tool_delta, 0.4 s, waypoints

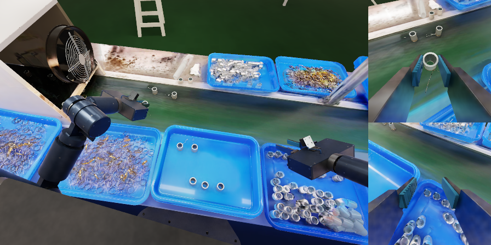R 363 566 264, -28 71 65, 92 0 39, 43. L -166 592 466, 39 70 59, 83 0 -55, 24. Base. Head 14 57. Camera 675, 1 85 53, 100 -1 0

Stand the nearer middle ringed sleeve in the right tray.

R500500500500500500499 L498646496475500524494 B500500500 E499499
